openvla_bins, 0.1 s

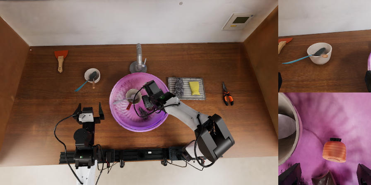R 61 34 884, -19 -2 98, 93 -33 17, 61. L -249 64 759, -9 -88 47, 99 -4 13, 94. Camera 915, 1 -36 -93

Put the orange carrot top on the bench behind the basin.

128 128 132 128 128 128 164 128 128 128 128 128 128 255
